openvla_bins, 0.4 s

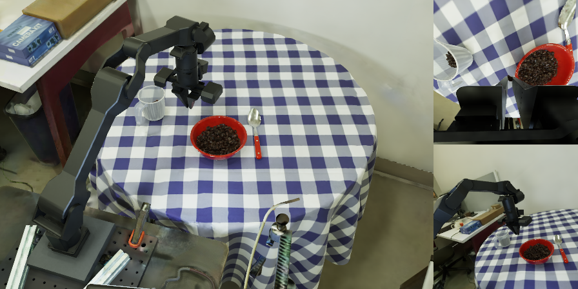R -79 -113 1152, -1 67 74, 90 33 -29, 6. Camera 903, -1 -67 -74

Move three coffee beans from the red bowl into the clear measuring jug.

58 105 151 131 109 104 0
